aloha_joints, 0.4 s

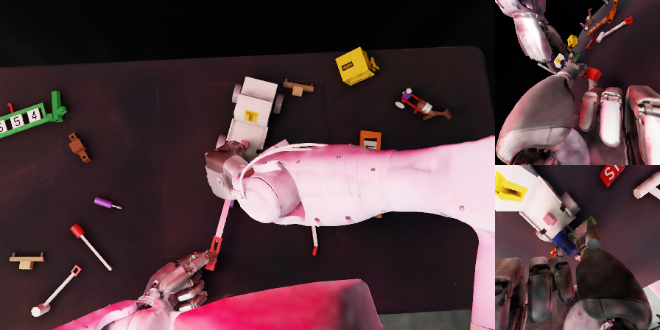R joints 104 -15 -40 96 -127 13 -8, 419 24 73, 47 -21 -86, -36 -93 3, 24, tips -51 -72 198, -47 -105 199, -28 -75 101, -8 -76 93, 11 -84 84. L joints 37 -69 -3 121 12 -25 12, 249 91 68, 40 -92 -3, 0 3 -100, 10, tips -44 86 191, -43 104 190, -28 79 97, -7 80 91, 12 87 82. Camera 240 24 946, 20 -2 -98, -11 -99 0
[0.654, -1.202, -0.057, 2.116, 0.211, -0.434, 0.203, 0.10, -0.044, 0.086, 0.191, -0.043, 0.104, 0.190, -0.028, 0.079, 0.097, -0.007, 0.080, 0.091, 0.012, 0.087, 0.082, 1.813, -0.258, -0.700, 1.672, -2.217, 0.225, -0.145, 0.25, -0.051, -0.072, 0.198, -0.047, -0.105, 0.199, -0.028, -0.075, 0.101, -0.008, -0.076, 0.093, 0.011, -0.084, 0.084]

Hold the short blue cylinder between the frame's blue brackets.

[0.662, -1.194, -0.052, 2.112, 0.216, -0.439, 0.191, 0.00, -0.044, 0.085, 0.191, -0.043, 0.104, 0.190, -0.028, 0.079, 0.096, -0.007, 0.080, 0.091, 0.012, 0.087, 0.082, 1.813, -0.258, -0.700, 1.673, -2.218, 0.224, -0.146, 0.00, -0.051, -0.072, 0.198, -0.047, -0.105, 0.199, -0.028, -0.075, 0.101, -0.008, -0.076, 0.093, 0.011, -0.084, 0.084]
